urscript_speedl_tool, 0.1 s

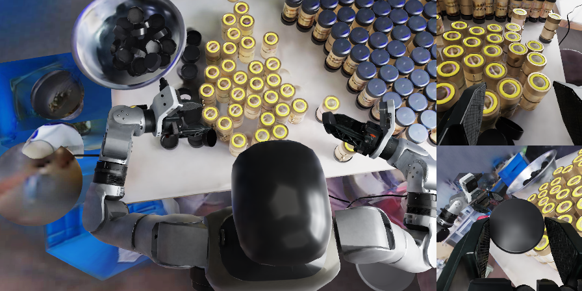R 226 769 284, -89 -1 46, 33 67 66, 45. L -42 798 310, 91 35 21, 28 -16 -95, 56. Camera 949, -1 96 29, 100 1 0

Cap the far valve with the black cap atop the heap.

speedl(in_tool([-0.024, 0.057, -0.106, -0.28, -0.32, -0.52]), a=5) # right
rq_move(153) # right
speedl(in_tool([-0.101, -0.042, -0.003, 0.12, -0.66, -0.21]), a=5) # left
rq_move(82) # left
